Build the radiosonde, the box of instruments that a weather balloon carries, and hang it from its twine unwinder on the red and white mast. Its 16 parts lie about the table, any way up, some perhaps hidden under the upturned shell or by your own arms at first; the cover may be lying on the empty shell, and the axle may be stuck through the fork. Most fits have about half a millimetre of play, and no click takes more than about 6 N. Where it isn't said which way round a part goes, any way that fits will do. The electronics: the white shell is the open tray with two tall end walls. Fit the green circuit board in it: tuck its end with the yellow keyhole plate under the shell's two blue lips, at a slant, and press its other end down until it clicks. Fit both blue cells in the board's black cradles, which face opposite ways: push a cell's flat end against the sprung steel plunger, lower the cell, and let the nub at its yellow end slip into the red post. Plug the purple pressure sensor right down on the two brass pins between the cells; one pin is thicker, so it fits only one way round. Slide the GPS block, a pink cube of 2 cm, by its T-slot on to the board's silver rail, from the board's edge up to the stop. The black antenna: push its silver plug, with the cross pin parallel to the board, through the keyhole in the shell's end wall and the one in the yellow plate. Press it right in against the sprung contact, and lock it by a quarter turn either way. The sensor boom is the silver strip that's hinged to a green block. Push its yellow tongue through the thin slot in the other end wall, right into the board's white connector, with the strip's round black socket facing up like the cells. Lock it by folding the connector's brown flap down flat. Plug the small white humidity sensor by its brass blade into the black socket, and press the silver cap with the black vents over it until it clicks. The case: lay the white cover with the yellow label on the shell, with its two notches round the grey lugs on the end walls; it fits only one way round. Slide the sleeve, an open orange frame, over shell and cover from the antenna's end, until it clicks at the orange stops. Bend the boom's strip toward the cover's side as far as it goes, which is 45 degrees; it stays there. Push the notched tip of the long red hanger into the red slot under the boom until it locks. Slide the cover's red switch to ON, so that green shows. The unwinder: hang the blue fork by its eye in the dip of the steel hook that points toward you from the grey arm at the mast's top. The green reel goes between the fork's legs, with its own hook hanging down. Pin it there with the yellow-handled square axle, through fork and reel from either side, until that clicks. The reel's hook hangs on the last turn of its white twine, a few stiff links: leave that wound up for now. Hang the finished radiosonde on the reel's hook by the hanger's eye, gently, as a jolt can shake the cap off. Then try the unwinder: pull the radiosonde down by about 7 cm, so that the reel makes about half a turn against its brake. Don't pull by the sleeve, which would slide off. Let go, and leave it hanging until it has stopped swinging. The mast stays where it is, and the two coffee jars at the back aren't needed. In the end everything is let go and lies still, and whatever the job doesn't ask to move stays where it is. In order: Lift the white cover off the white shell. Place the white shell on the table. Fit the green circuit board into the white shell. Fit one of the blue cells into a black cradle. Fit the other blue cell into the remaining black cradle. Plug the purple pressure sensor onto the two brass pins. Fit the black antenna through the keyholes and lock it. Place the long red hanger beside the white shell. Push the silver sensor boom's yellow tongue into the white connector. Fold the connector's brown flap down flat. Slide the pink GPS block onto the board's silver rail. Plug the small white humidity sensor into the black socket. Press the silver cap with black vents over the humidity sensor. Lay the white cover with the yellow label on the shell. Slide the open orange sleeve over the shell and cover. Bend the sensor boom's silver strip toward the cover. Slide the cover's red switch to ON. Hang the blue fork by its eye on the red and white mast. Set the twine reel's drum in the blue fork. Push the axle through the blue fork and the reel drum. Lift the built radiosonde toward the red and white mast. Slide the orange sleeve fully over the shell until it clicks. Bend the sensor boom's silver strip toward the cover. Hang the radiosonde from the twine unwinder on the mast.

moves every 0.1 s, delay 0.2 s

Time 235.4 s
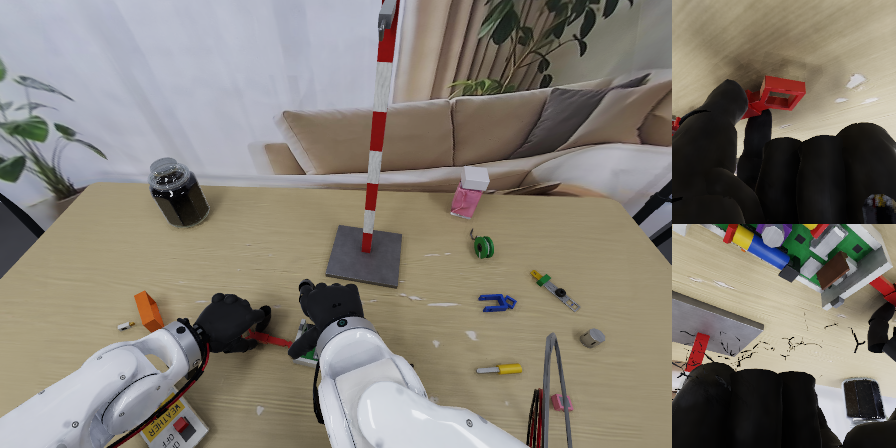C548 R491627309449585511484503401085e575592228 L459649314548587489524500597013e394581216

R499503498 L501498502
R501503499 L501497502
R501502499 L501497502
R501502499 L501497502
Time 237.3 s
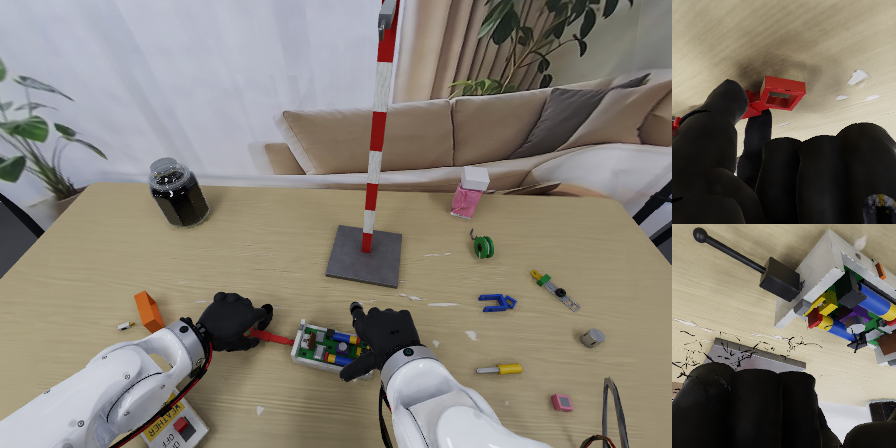C548 R514637302450586510480500402085e591586215 L460650314548587490523499597013e395581217

R513510498
R508514499
R509517498499501499500
R507512498
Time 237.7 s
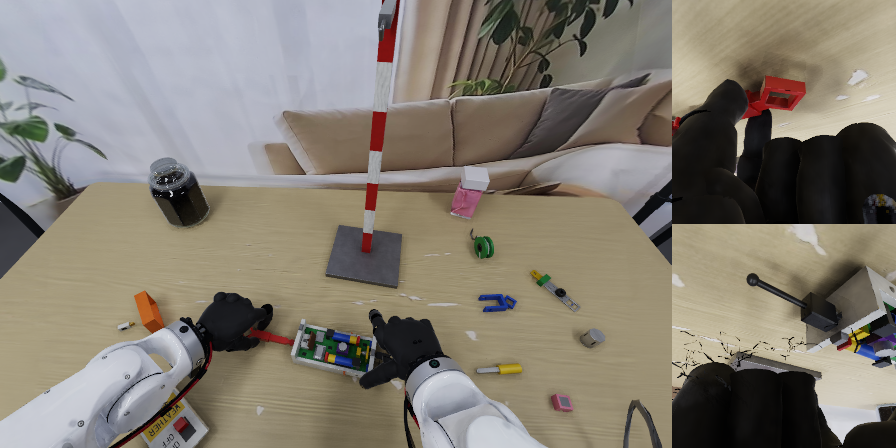C548 R521641300450586511479500402085e594584210 L460650314548587490523499597013e395581217

R501509500499501500488
R498509501499501500488
R496507502500500500495
R496505502
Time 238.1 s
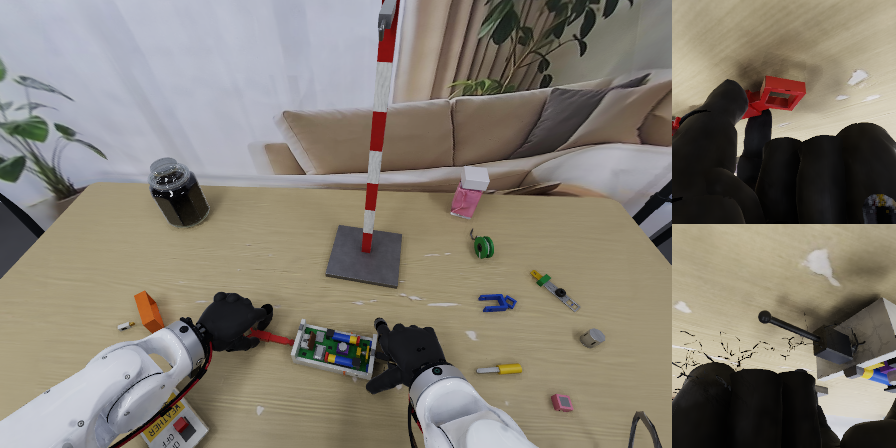C548 R523647300451587511477499403079e594584209 L460650314548587490523499597013e395581217

R495500502
R493497502
R493496502
R495496502500500501460
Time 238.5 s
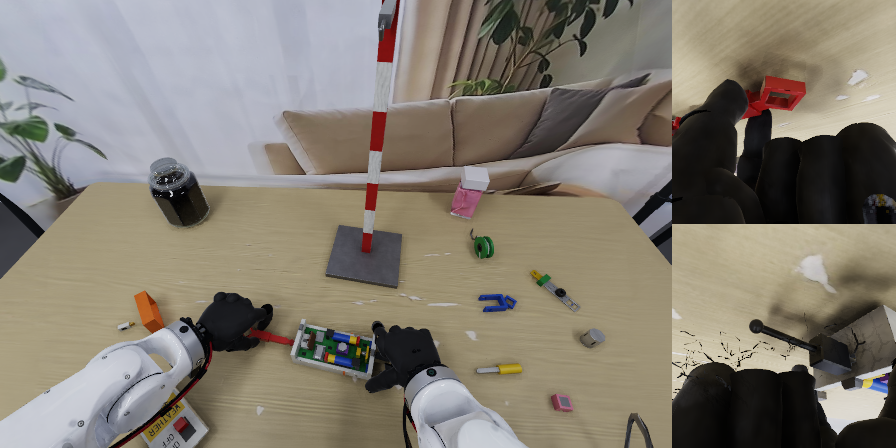C548 R522648300451587511478500403076e592585209 L460650314548587490523499597013e395581217

R497497502500500501460
R498498501500500501460
R499498501500500500460
R499498501500500500460
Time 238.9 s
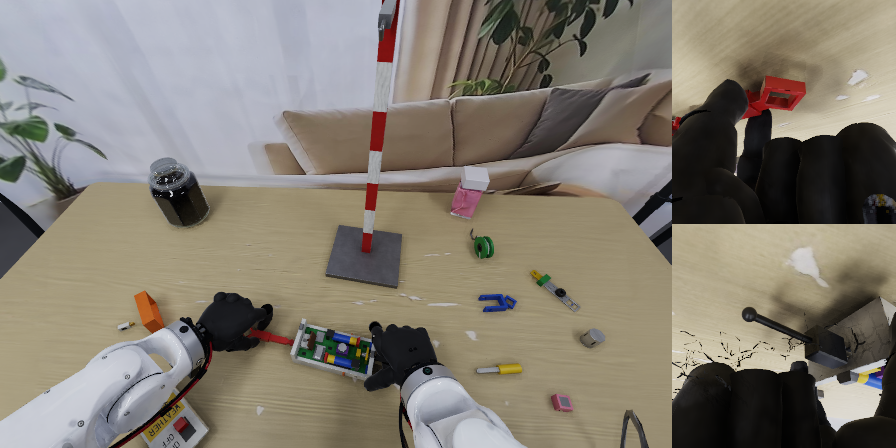C548 R521648300451587511478499403070e592586210 L460650314548587490523499597013e395581217

R498498501
R499499501
hold
hold
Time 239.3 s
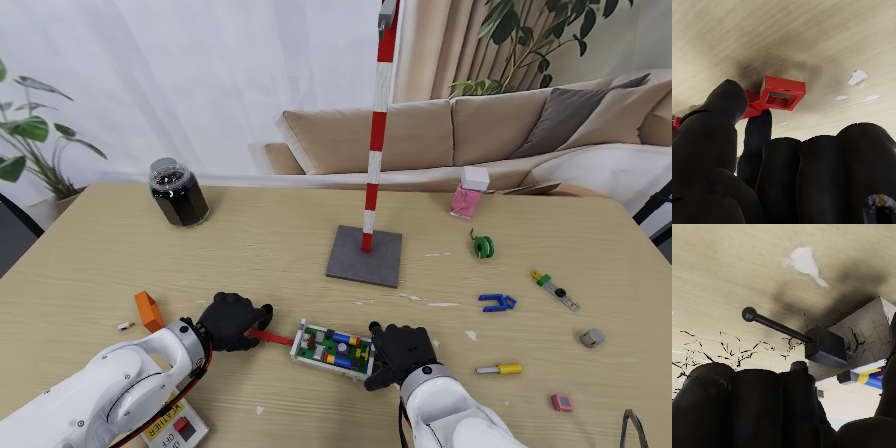C548 R521648300451587510478499403070e592586210 L460650314548587490523499597013e395581217

hold
L502499501498501499492
L505499503497501499492
L504499504
L504499501
L503500499
L504500499
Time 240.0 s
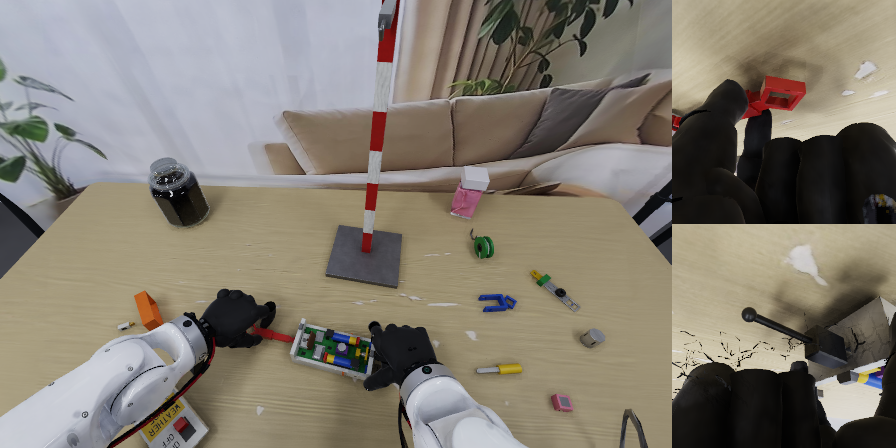C548 R520648300451587510478499403070e592586210 L461649315549586487524501597013e396582218

L504500499
L505500499
L506500498
L505500498
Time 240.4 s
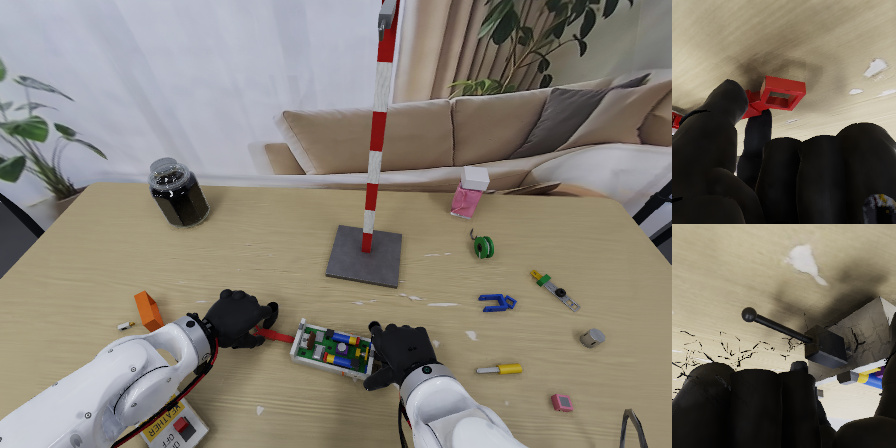C548 R520648300451587510478499403070e592586210 L463649315549586487524501597013e396582218

L506500498
L506501498
L506501498
L505500498
